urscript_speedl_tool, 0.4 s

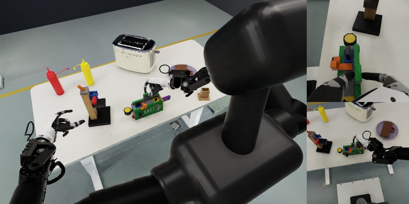R -39 693 649, -69 67 -27, -39 -3 92, 10, tips -21 122 182, -23 158 202, -34 117 152, -55 123 145, -76 129 139. L -305 605 452, 71 14 69, -70 23 68, 90, tips 18 105 167, 18 223 177, 30 145 130, 52 150 125, 74 154 119. Camera 811, 0 75 66, 100 0 0

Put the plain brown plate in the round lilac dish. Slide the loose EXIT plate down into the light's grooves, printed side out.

speedl(in_tool([-0.020, -0.001, 0.019, 0.00, 0.00, 0.00]), a=5) # right
rq_move(255) # right
set_thumb([0.000, 0.000, 0.000]) # right
set_index([0.000, 0.000, 0.000]) # right
set_middle([0.000, 0.000, 0.000]) # right
set_ring([0.000, 0.000, 0.000]) # right
set_little([0.000, 0.000, 0.000]) # right
speedl(in_tool([0.000, 0.000, 0.000, 0.00, 0.00, 0.00]), a=5) # left
rq_move(6) # left
set_thumb([0.000, 0.000, 0.000]) # left
set_index([0.000, 0.000, 0.000]) # left
set_middle([0.000, 0.000, 0.000]) # left
set_ring([0.000, 0.000, 0.000]) # left
set_little([0.000, 0.000, 0.000]) # left
